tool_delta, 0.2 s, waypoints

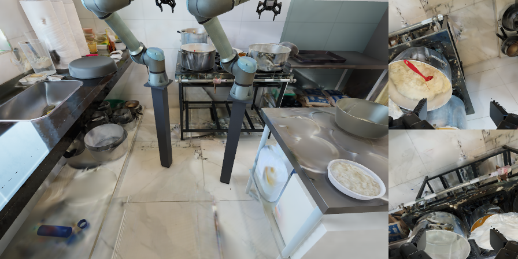R 493 151 1456, 13 89 45, -95 -1 31, 88. L -202 141 1687, 13 88 46, -96 -1 29, 88. Camera 1421, 1 60 80, 100 -2 0

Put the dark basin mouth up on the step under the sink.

L499518508495503496500
